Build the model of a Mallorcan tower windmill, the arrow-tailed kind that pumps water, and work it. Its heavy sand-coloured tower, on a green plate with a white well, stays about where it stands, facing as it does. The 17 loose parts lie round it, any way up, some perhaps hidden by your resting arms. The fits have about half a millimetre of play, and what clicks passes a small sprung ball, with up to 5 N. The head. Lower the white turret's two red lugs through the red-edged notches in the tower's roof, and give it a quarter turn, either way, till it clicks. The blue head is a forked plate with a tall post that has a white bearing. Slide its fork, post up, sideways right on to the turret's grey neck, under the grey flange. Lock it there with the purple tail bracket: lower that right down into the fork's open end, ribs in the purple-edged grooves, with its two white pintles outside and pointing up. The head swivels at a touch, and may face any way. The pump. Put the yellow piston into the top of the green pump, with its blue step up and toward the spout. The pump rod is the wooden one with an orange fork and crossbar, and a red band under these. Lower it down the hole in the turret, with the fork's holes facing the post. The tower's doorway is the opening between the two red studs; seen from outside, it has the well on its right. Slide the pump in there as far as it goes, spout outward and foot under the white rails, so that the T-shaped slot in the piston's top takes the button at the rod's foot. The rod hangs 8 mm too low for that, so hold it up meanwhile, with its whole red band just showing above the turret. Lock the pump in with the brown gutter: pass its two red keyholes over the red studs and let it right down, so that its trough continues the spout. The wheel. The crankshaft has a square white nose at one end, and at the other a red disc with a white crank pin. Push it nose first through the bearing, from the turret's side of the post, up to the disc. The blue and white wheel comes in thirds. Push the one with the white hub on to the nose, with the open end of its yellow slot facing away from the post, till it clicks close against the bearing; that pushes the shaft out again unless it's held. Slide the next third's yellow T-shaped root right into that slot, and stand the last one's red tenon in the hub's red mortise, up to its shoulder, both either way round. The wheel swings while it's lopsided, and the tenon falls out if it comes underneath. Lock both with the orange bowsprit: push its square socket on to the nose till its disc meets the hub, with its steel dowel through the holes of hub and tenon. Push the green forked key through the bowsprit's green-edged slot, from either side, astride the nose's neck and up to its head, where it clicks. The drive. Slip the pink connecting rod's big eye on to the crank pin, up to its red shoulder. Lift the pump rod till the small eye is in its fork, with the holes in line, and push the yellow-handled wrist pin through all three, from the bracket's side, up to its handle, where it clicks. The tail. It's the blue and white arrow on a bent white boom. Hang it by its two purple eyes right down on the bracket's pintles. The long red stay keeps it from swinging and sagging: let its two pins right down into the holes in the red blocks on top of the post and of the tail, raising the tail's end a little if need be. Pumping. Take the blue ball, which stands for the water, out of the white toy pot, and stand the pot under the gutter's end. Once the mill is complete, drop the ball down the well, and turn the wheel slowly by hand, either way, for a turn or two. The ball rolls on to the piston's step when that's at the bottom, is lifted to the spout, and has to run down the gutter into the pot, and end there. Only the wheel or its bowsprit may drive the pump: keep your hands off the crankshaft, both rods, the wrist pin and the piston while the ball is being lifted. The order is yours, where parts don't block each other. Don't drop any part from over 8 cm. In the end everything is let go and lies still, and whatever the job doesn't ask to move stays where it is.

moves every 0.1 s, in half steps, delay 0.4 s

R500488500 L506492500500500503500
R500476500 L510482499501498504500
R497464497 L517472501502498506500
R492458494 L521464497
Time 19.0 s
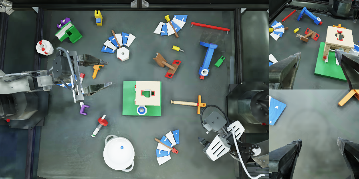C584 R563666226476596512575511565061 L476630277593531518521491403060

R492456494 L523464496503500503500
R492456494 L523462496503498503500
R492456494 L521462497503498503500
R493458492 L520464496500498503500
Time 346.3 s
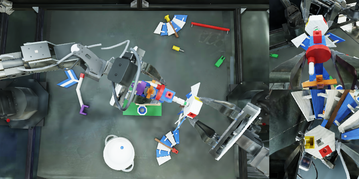C584 R534609251431543558463548421050 L515609260589527464462503408041

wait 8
R498500501497498503490
R494500502
R497500505
R495500507
R494498505497498503490
R494500505
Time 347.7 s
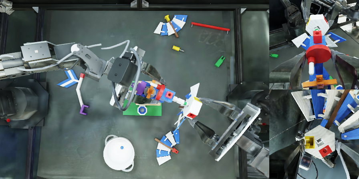C584 R534609251430543558463547420050 L515609260589527464462503408041

R494500505
R492498507
R492500507498498501490
R494498505
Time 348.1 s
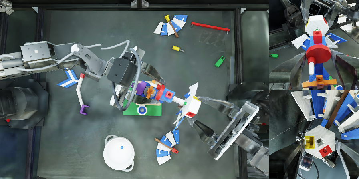C584 R533609252430543557462546419050 L515609260589527464462503408041

R494500505
R494500505
R494500505
R494498505
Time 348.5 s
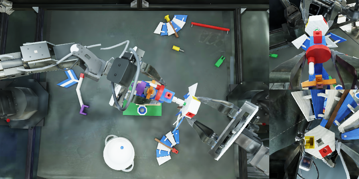C584 R533609252430544556463545419050 L515608259589527464462503408041

R494500505
R494498505
R494500508
R495500507
R494498505
R495500507
R495500507
R495500507
R494500505
R505502509497504503490
R517508514493506504490
R527510516491508505490
R523510514494506502490
R526514515493506501490
R529516512490506501490
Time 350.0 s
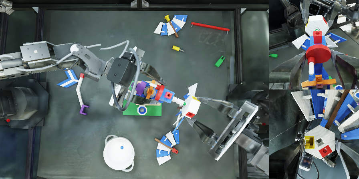C584 R533609252429544556462542418050 L515608260589527464462502407041

R535518512489508502490
R536518511489508502490
R526516509493506501490
R526516512488506505490
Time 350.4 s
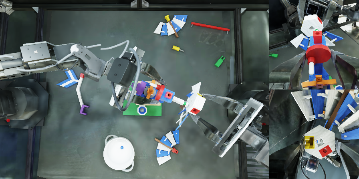C584 R537610254430545556457537418050 L515608260589527464462503407041

R527518513482510510490
R532518515479512513490
R522516510488508508490
R520516511485508510490
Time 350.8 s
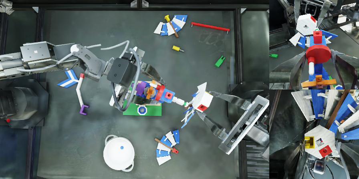C584 R542611255432546557453531417050 L515609259589527464462503408041

R522518516476512515490
R523520520470518521490
R524520522469520519490
R523522523472522519490
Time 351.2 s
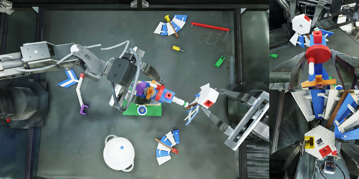C584 R546613258431546556445517418050 L515609259589527464462503408041

R521522527473524521490
R520520533476526521490
R517516535479528521490
R516512537481530524490
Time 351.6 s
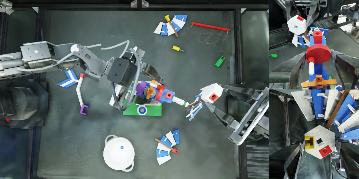C584 R549615261431547555435492424050 L515609260589527464462503408041

R515510535483530526490
R513508534484528527490
R510506533487528527490
R508502533489526530490
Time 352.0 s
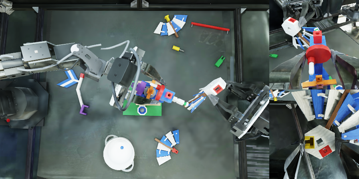C584 R552616265432545558428473437050 L515609260589527464462503408041

R506498532492526531490
R506502522497516518490
R503498519497514521490
R503496521495518528490
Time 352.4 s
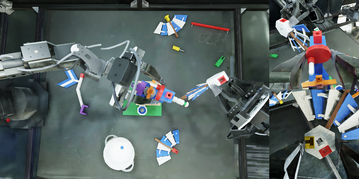C584 R553616270434539564426452453050 L515609260589527464462503408041

R500492524496518535490
R500490524497518537490
R499488520497514540490
R497486518497512540490
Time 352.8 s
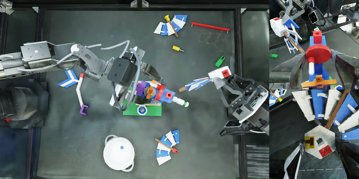C584 R554614274436530570432435465050 L515608260589527464462503408041

R496486514497508540490
R495486512497506540490
R495486510496504541490
R495484507496502541490
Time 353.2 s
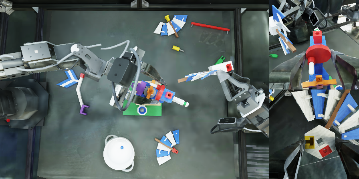C584 R553611276436518575446420473050 L515608260589527464462503408041

R498492504498502525490
R501500504501502510490
R502504506
R504506507
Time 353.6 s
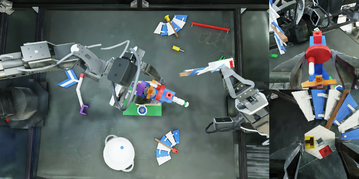C584 R551607278435502576472406479050 L515608260589527464462503408041

R505506506
R505508506
R503506503
R503504503
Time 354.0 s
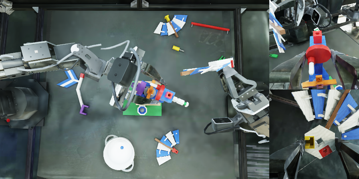C584 R551606278435499576476405478050 L515608260589527464462503408041

hold
hold
hold
R496494498498498515490
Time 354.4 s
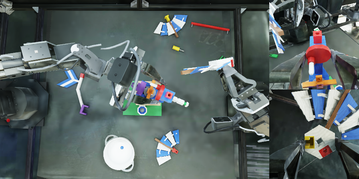C584 R551607278435499576476405478050 L515608260589527464462503408041

R493486498495494531490
R490482495494492539490
R489480494494490539490
R488482489494486539490
R488482486493484538490
R486486483492482536490
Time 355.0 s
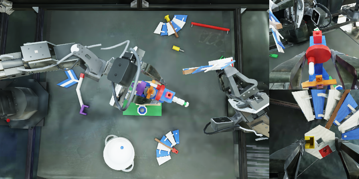C584 R550606278434493575488403481050 L515608260589527464462503408041

R487486482492480536490
R486488481490478535490
R486488478490476535490
R486490475489474530490
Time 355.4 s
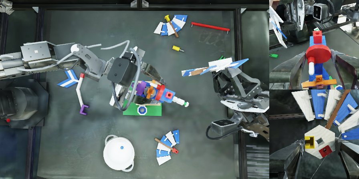C584 R548603276431479569518402488050 L515608260589527464462503408041

R486494475488472529490
R486496472487470527490
R488498474485470526490
R489500472486470523490
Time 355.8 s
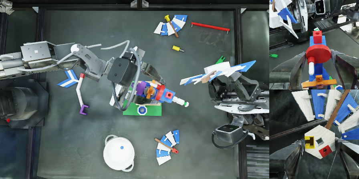C584 R545601272427468560540408499050 L515608260589527464462503408041

R488502471484468522490
R489502469483468520490
R492504470482468519490
R492506470482468516490
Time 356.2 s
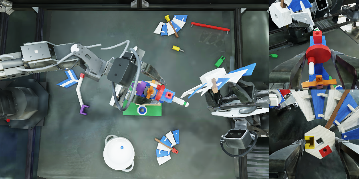C584 R543601267422461549553417518050 L515608260589527464462503408041

R492510470482468513490
R496506480489478509490
R497508481490480506490
R496510477485476507490
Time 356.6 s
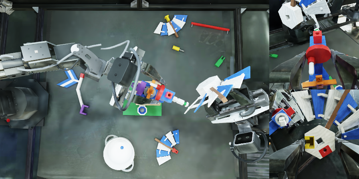C584 R541601261418456537556427539050 L515608260589527464462503408041

R497510479487478506490
R499510480489482502490
R500510482489482502490
R499512480489482502490
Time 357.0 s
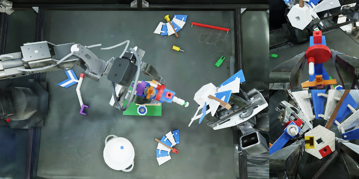C584 R540602257415455529553434552050 L515608260589527464462503408041

R499510480490484501490
R501510483492486499490
R501508483493486501490
R501510483494488500490
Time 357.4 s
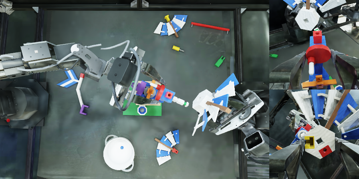C584 R539605252413455520546440566050 L515608260589527464462503408041

R501508486494490500490
R501506489494490500490
R502506487494490500490
R502506490496492498490
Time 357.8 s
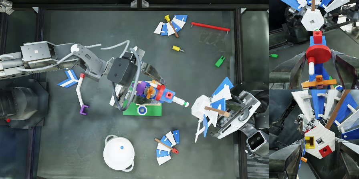C584 R538606249412455515540444572050 L515608260589527464462503408041

R502506496
R499502498
R497502503
R494500505
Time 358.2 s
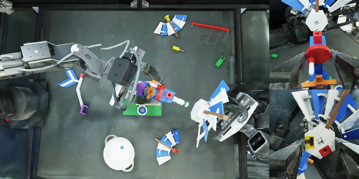C584 R538607247411456510535446576050 L515608260589527464462503408041

R492500509
R494498508
R492496507
R491494505
